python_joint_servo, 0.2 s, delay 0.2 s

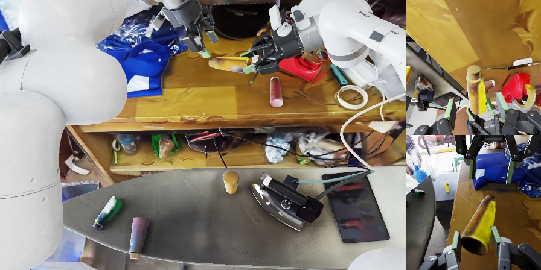R joints -46 86 74 -83 -15 123 -91, 691 -46 137, -10 89 -44, 99 11 0, 51. L joints 1 49 -15 -65 -16 108 -75, 720 57 174, -14 -43 -89, 95 -30 0, 66. Camera -5 -9 845, 53 9 -84, 5 -100 -8
right.servo_j([-0.797, 1.502, 1.294, -1.443, -0.265, 2.140, -1.581])
right.gripper.move(0.051)
left.servo_j([0.023, 0.862, -0.264, -1.134, -0.273, 1.893, -1.311])
left.gripper.move(0.066)

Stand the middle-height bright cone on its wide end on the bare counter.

right.servo_j([-0.796, 1.503, 1.294, -1.442, -0.266, 2.140, -1.581])
right.gripper.move(0.011)
left.servo_j([-0.004, 0.911, -0.267, -1.150, -0.279, 1.957, -1.300])
